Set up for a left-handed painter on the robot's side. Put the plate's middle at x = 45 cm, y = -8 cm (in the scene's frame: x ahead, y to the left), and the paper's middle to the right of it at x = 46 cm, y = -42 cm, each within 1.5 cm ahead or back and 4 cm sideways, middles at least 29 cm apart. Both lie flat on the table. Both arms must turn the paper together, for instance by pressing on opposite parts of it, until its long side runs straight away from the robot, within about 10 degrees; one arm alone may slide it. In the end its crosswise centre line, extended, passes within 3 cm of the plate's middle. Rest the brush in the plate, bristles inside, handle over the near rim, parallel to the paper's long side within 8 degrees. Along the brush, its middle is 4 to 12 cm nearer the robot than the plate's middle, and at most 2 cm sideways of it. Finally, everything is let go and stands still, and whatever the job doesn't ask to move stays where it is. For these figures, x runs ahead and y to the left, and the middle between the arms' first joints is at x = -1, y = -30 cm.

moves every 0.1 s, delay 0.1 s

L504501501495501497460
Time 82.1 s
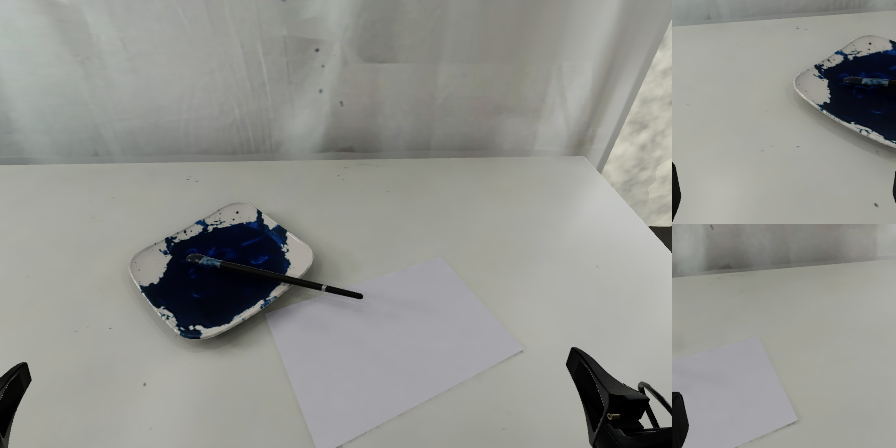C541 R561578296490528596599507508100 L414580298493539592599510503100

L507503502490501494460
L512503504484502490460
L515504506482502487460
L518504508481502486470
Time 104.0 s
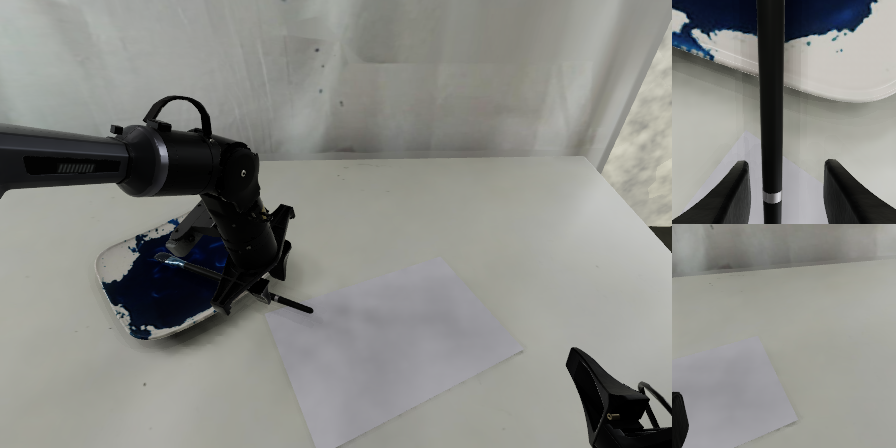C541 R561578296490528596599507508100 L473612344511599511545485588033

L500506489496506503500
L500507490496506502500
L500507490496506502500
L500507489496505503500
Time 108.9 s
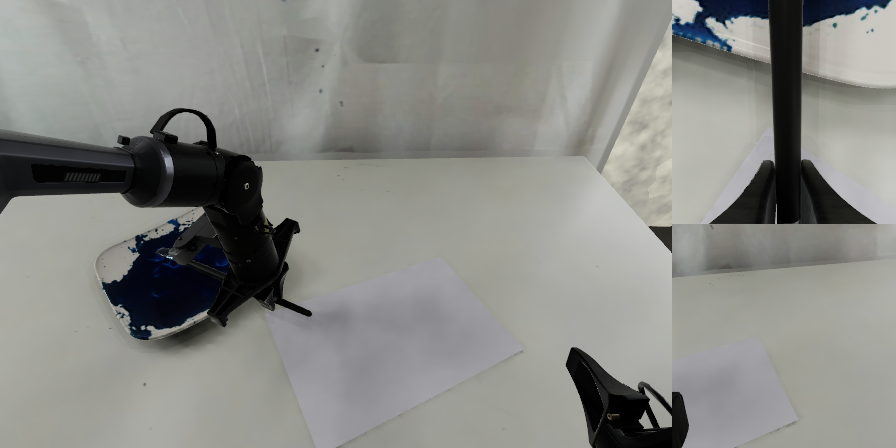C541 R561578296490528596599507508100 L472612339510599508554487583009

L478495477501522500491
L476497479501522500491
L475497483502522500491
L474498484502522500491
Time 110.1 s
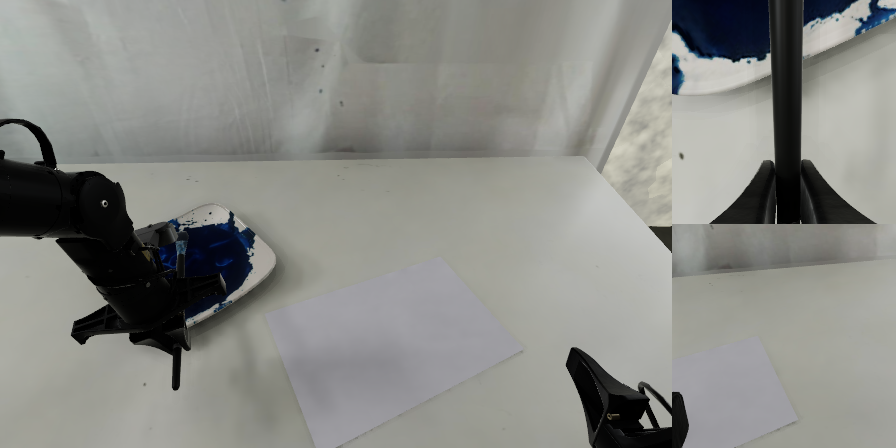C541 R561578296490528596599507508100 L446610321513599498597488522009

L482503499501512500491
L482503500501511500491
L484503499501510500491
L488504500501507500491
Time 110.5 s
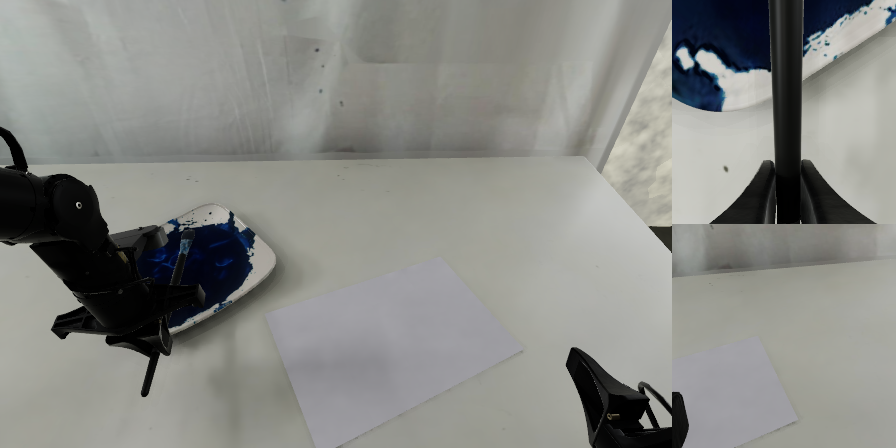C541 R561578296490528596599507508100 L441611321512599497599488509009

L491506501500504500491
L494508502500503500491
L494509502
L495509501
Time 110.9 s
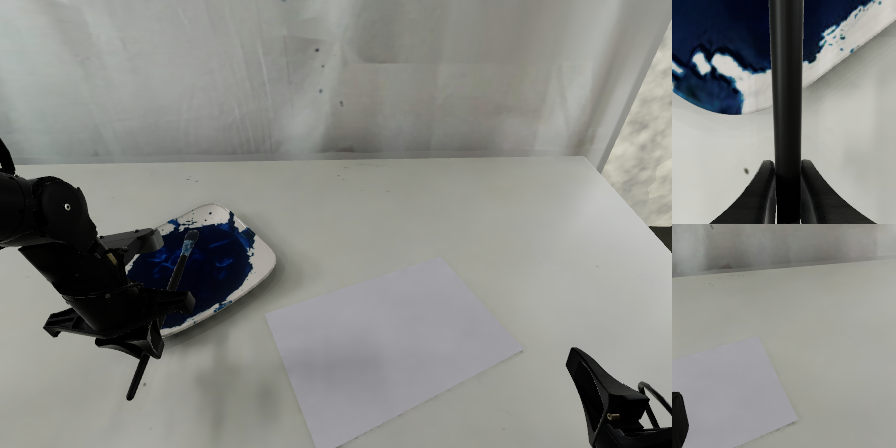C541 R561578296490528596599507508100 L439612320512599496599488504009

L496509502
L497510503
L498508503
L498507503
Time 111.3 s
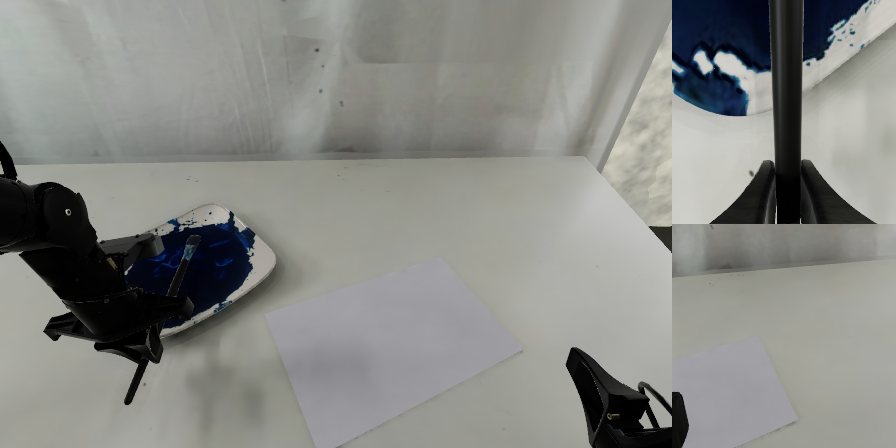C541 R561578296490528596599507508100 L439613320512599496599488503009

L498505503
L498505503
L498505503
L498505503
L498504503
L498504503
L498503502
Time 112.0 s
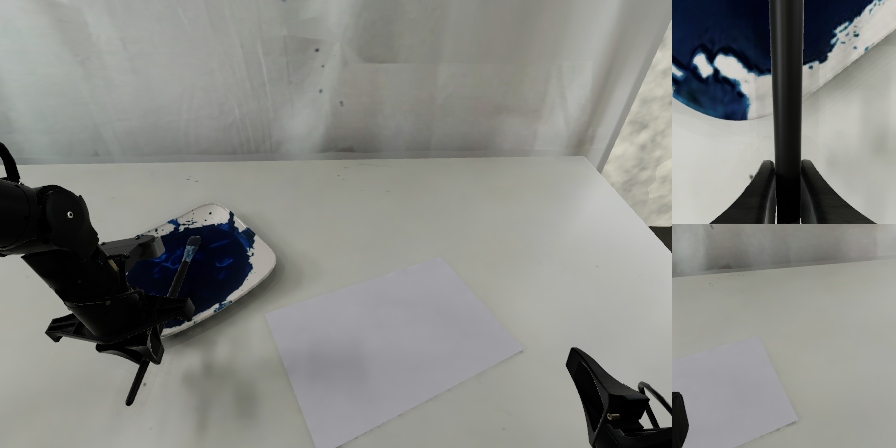C541 R561578296490528596599507508100 L439614320512599496599488503009

L498503502
L498503502
L498503502
L499503502
L499503502
L499502501
hold
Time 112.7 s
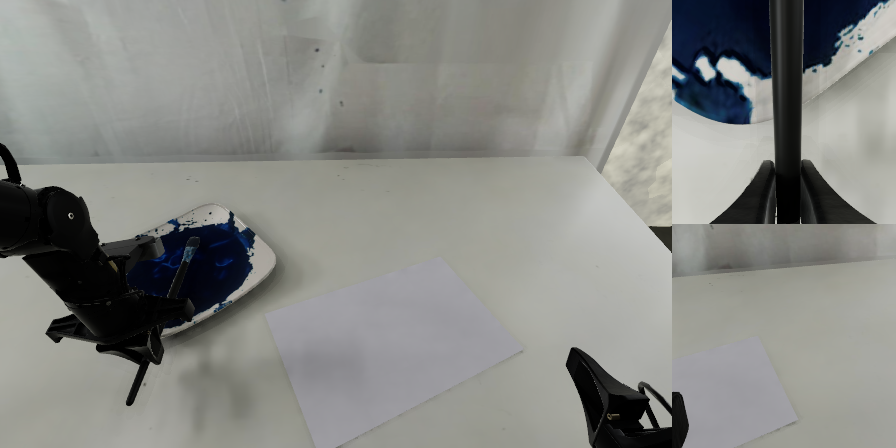C541 R561578296490528596599507508100 L438614320512599496599488504009

hold
hold
hold
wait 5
R500499501497500501460 L500500500500501500521
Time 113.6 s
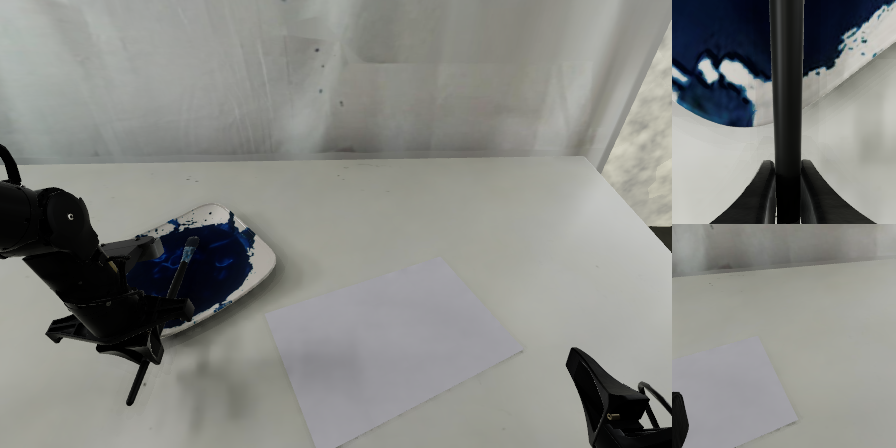C541 R561578296490528596599507508100 L438615320512599496599488504009

R500499502493501502460 L500500500500501500521
R500498504488502504460 L498488500500501500516
R499495506485503504460 L497477500
R499496509483503505460 L501473504502506500500
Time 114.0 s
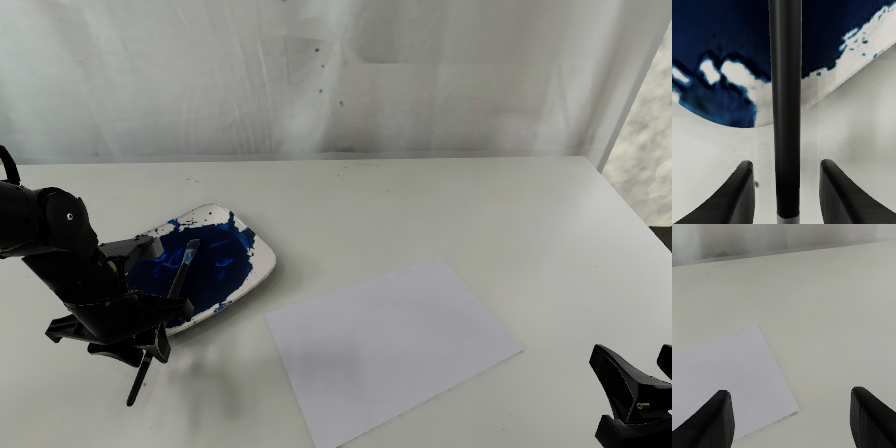C541 R561578297491537592599510506039 L438613320513599496599487504029

R499497510482504506462 L506473509503512501500
R498499512482504506478 L512482513505518502500
R497500513482504506495 L517489515506523503500
R496502514482504506500 L521493516506526503500
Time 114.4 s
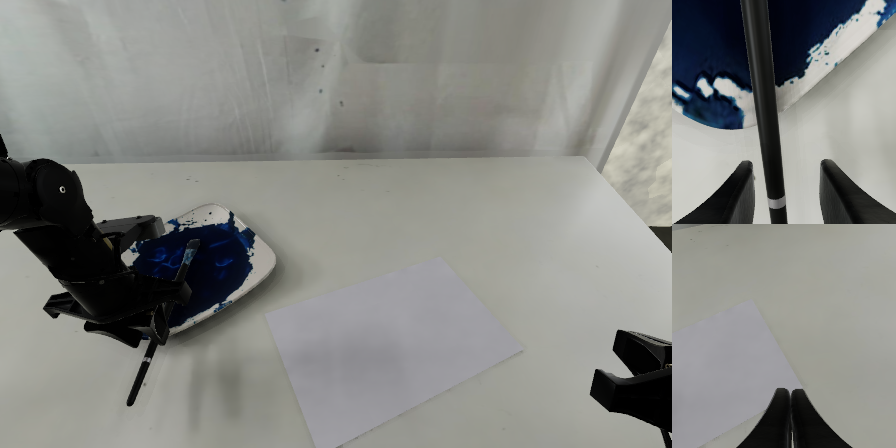C541 R561578301491554583599517499000 L440607324512599499599488490029

R494503515481504506500 L522497516505526504500
R493505517481504505500 L523498515505526504500
R492507518481503503500 L523499514505526504500
R491509519482503502500 L524499513505527503500
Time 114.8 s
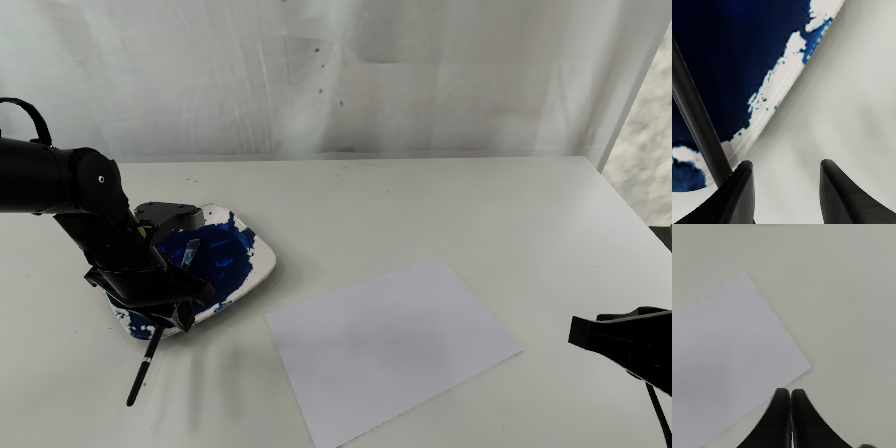C541 R559579306491570571597523490000 L448607329509600502593492463029

R490511519482502502500 L525499513506527503500
R488514519481502501500 L527499513506526503500
R487516519481502501500 L528498513506526504500
R485519519481503501500 L528498512507526504470
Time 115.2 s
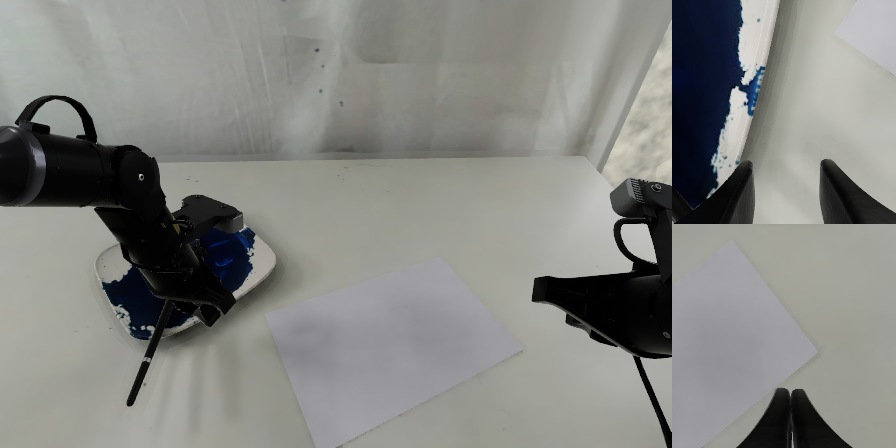C541 R555583312490583555596522483000 L456608333508600505579497439029

R484522518481503501500 L529498512507526503470
R483525517481503500500 L530499511507526503484
R483528516480503499500 L531499511507526503500
R482530515481503499500 L532499511507526503500
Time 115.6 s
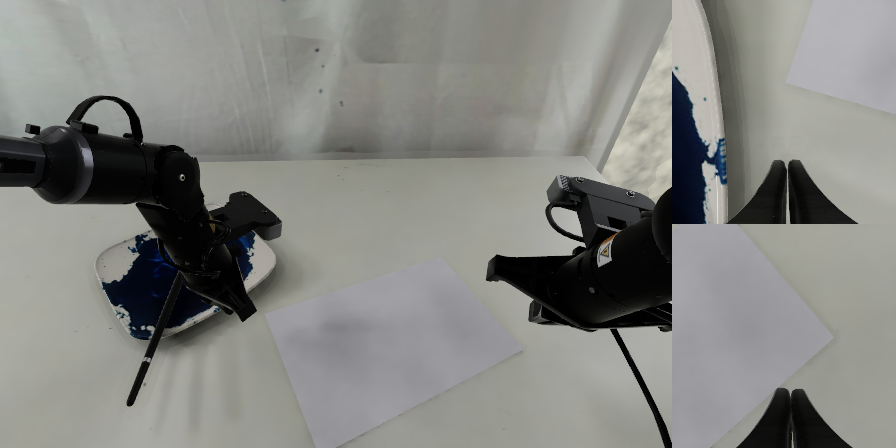C541 R550592318492593536595518476000 L465609335507599508559503419000

R482533514481503498500 L532499510507526503500
R482536512481504497500 L533498508508526503500
R484536510481504497500 L532498507508525503500
R489526505486503498500 L524498506506518502500
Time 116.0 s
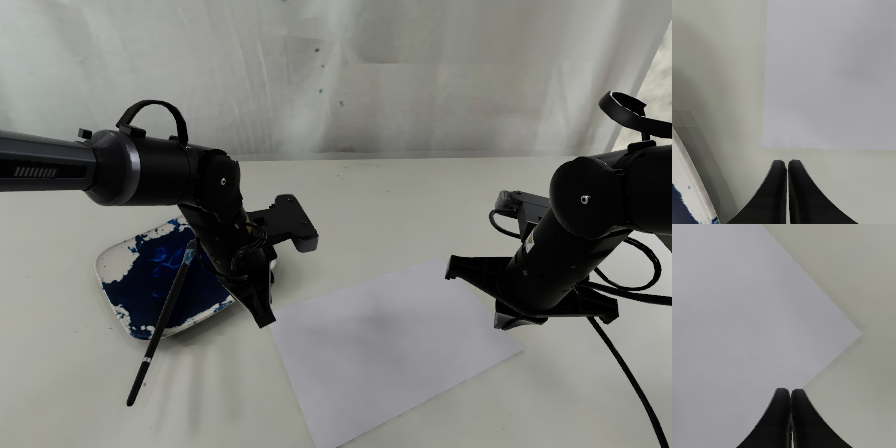C541 R545603323495599516595509470000 L475610337507599513535509407000

R492524502490502498500 L524498505506518502500
R494523501493502498500 L524498505506518502500
R495520501494502499500 L522497504506516502500
R496516502496501499500 L521500503505514501500
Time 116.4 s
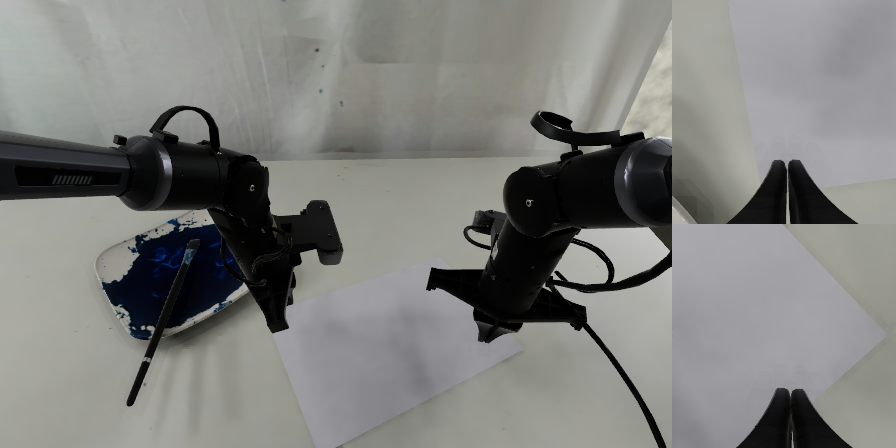C541 R543611323498600506594504467000 L481611338508598515517514402000

R497512503 L518501503504512501500
R497510503 L516502503504510501500
R498507502 L512500503504508501500
R498505501 L508501503503505500500
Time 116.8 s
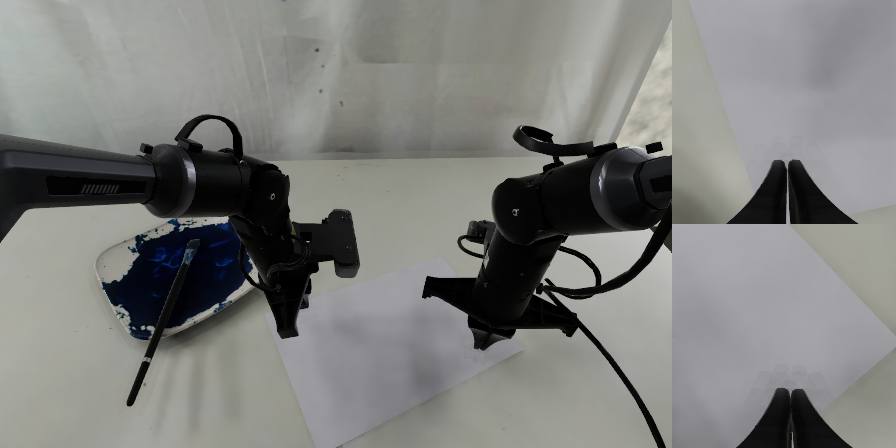C541 R543614324498600505594503467000 L485613338509598517507516402000

R499504500 L506502503503503500500
R499504499 L505504503502502500500
R499503499 L504506502
R499503499 L503505501
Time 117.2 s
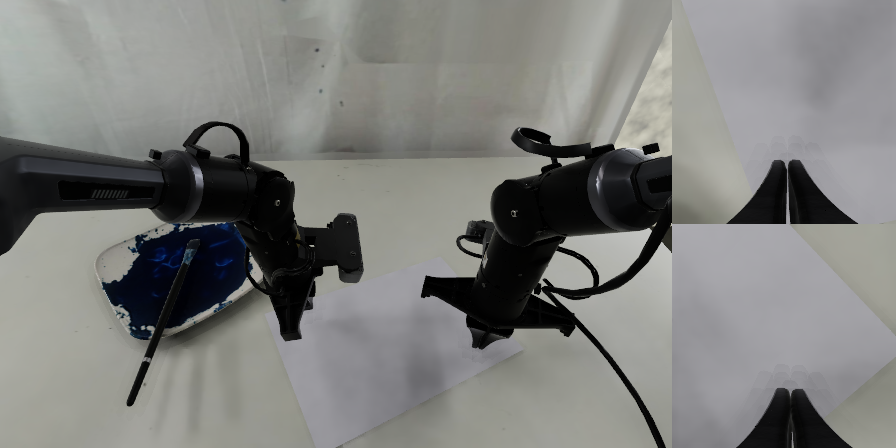C541 R543614325498600506594504467000 L486615338509598518506517402000

R500503499 L503503500
R500503499 L502500500
R499503499 L502499500
R499503499 L502499499
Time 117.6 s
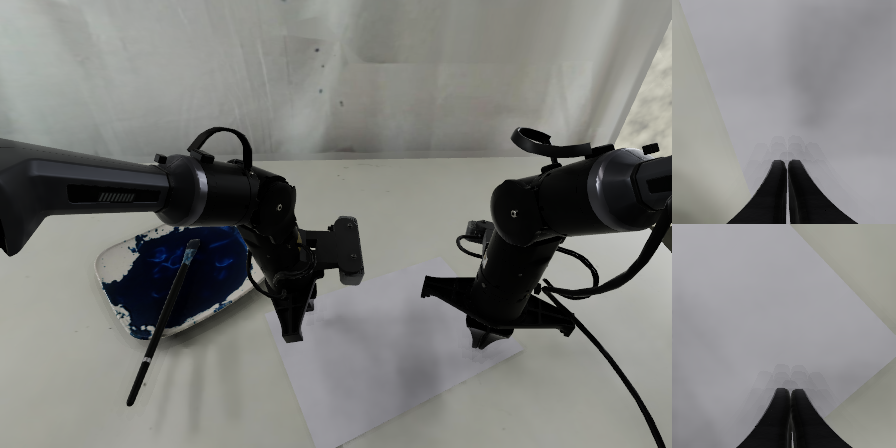C541 R543614324498600506594504467000 L486616339509598518505518402000

R500503499 L502499499
R500503499 L502499499
R499503499 L502499499
R499503499 L502499499
R500503499 L502499499
R500503499
R500503499
R499503499
R499503499
R499502499
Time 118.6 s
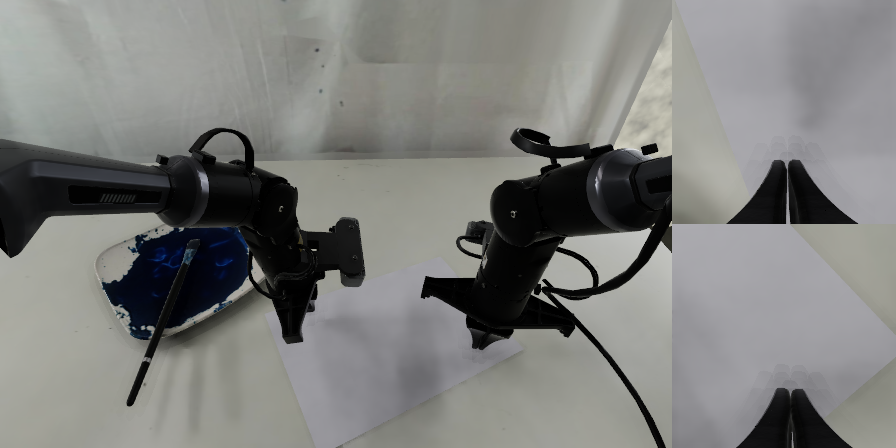C541 R543614324498600505594503467000 L486616338509598518505518402000

R500502499
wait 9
R499507499 L500507500
R499514497 L500515500
R500518495 L498522498
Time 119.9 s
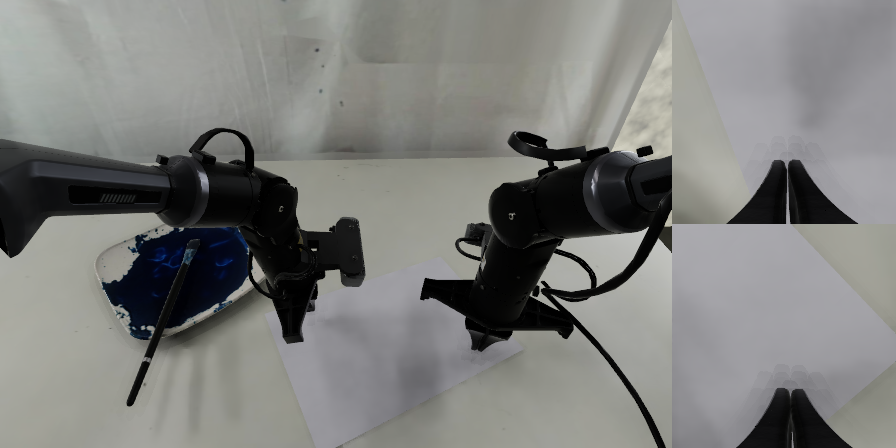C541 R542616324498600505594503467000 L487616339510598519505519402000

R501519493 L496527494498501501500
R501513495 L496520494
R501507496 L498512496
R502507500500496500500 L497508492497495500500
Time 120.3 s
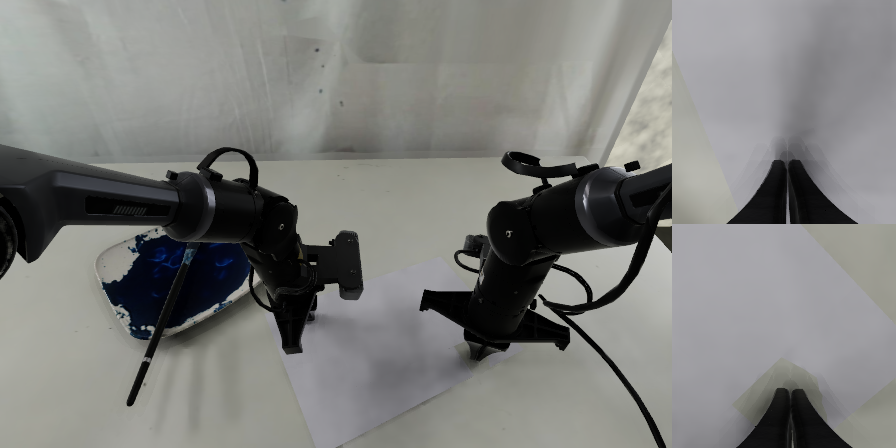C541 R543619323498600506594504467000 L486621338509598519503519402000

R503507504500492499500 L496508488496491500500
R504507510500487499500 L494508483494486500500
R505506515501483499500 L493509477492482500500
R506506522502479498500 L492509471491480500500
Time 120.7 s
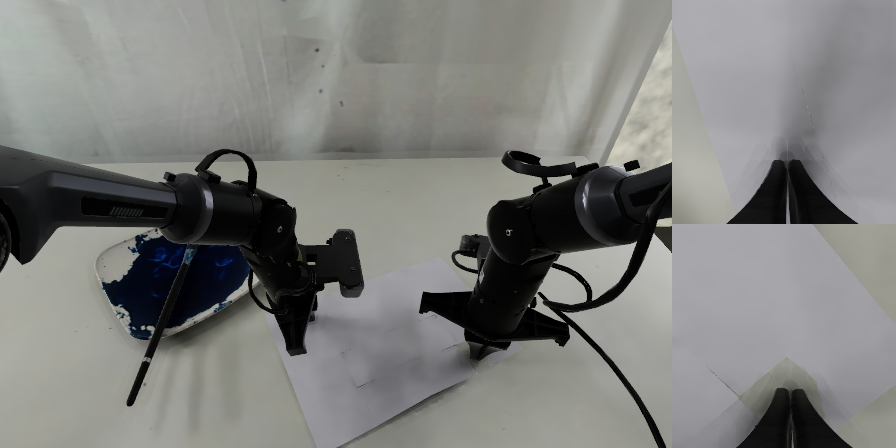C541 R542619324497600505597504476000 L486620337509598519515518403000

R507507527503477498500 L491509468490478500500
R506507530504476498500 L492509467490477500500
R506507531505476498500 L493509466490476500500
R503507531505476497500 L496509466490476500500
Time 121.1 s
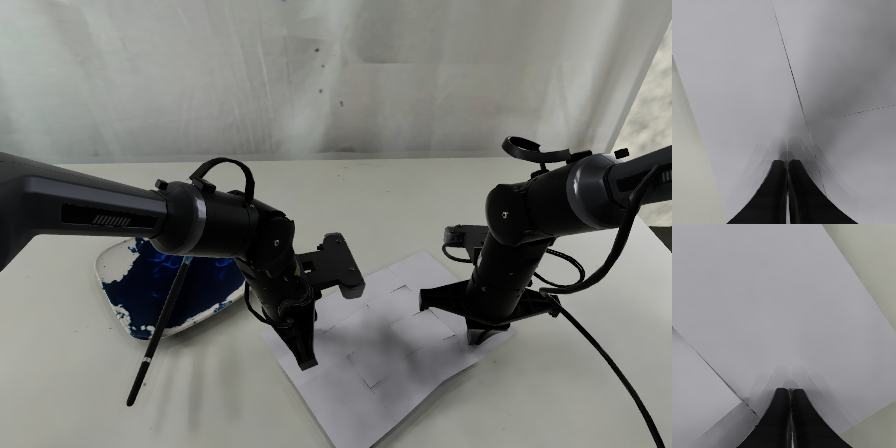C541 R543619331497600506600503501000 L485620330508599515537512408000

R501507531505477497500 L498509466490476500500
R499508530504476497500 L500509466491476500500
R498508529505476497500 L502509466491475499500
R496508528505475497500 L504509466492475499500
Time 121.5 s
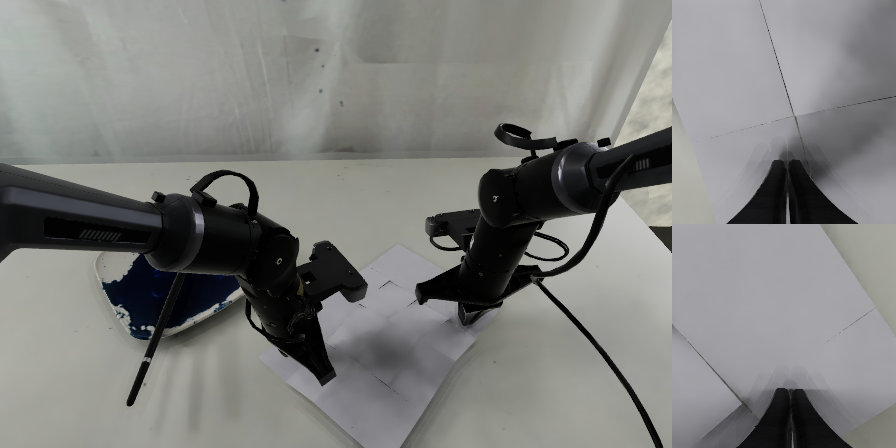C541 R541619339496599509597501526000 L486621323507599512559505420000

R494508527505476496500 L505509467492475499500
R491508527505475496500 L507509468492475499500
R489508525505475496500 L507508469492476500500
R488508523505475496500 L509509470492476500500
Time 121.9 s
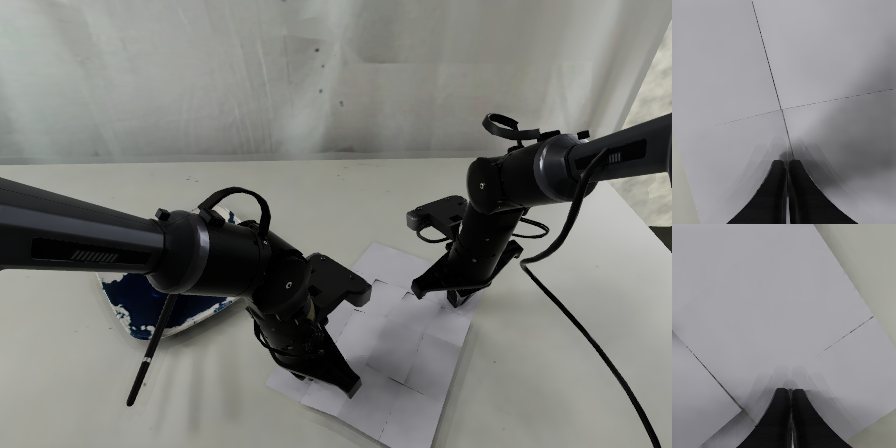C541 R538619347495599513587498548000 L490621316508599509578500438000

R486508521505475496500 L509509471492476499500
R483509519505475496500 L511510473492476499500
R482509518505475496500 L512510474492476499500
R481509515505476496500 L513510475493477499500
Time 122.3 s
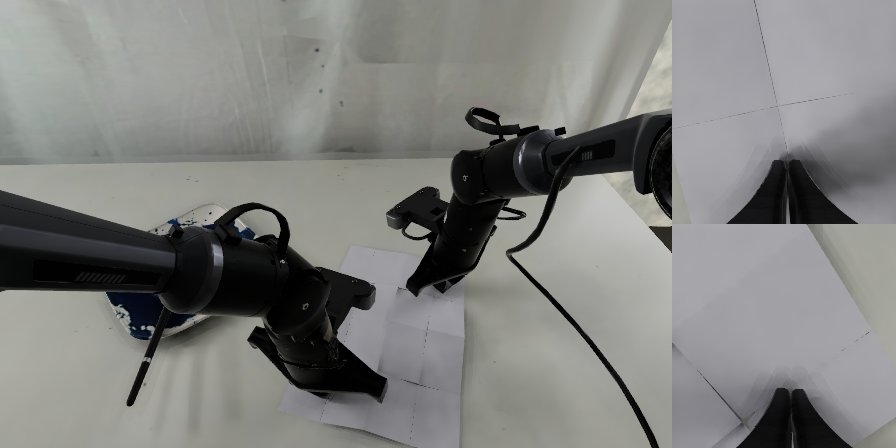C541 R534618353494598517573492568000 L494620310509599507591495459000

R480509513505477496500 L514510477493478499500
R482509511504480497500 L513510481494481500500
R483510509503482497500 L511510484494484500500
R488510505501488498500 L506510487495490501500
